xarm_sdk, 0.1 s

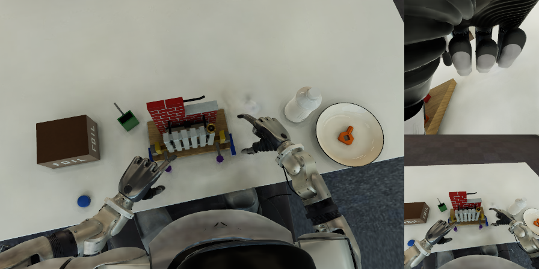R 268 -103 37, 9 66 -75, -98 -5 -17, 79, tips -16 -47 140, -16 -144 133, 3 -76 82, 19 -75 79, 34 -83 75. L 180 108 75, 27 -47 -84, 75 -45 49, 74, tips -17 54 136, -17 144 128, 1 81 78, 15 83 79, 31 83 74. Camera 83 26 718, 28 -2 -96, -8 -100 0
right.set_servo_cartesian([268.2, -103.4, 37.5, -167.5, 40.1, -78.9])
right.set_gripper_position(802)
right.move_thumb(-16.3, -46.7, 139.6)
right.move_index(-16.4, -143.7, 133.3)
right.move_middle(3.2, -75.5, 82.1)
right.move_ring(19.2, -75.3, 79.0)
right.move_little(34.1, -82.8, 74.7)
left.set_servo_cartesian([179.9, 108.0, 75.3, 149.7, 13.0, 51.4])
left.set_gripper_position(735)
left.move_thumb(-17.0, 54.2, 135.6)
left.move_index(-17.4, 144.3, 128.4)
left.move_middle(1.3, 81.5, 77.8)
left.move_ring(15.0, 82.9, 79.1)
left.move_little(31.0, 82.5, 73.9)

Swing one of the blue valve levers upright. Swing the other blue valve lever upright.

right.set_servo_cartesian([270.4, -97.0, 26.3, -162.2, 41.4, -75.0])
right.set_gripper_position(850)
right.move_thumb(-16.2, -46.8, 139.6)
right.move_index(-16.3, -143.5, 133.3)
left.set_servo_cartesian([199.7, 163.0, 64.1, 152.2, 28.4, 67.3])
left.set_gripper_position(816)
left.move_thumb(-17.4, 52.5, 135.5)
left.move_index(-18.0, 146.3, 127.5)
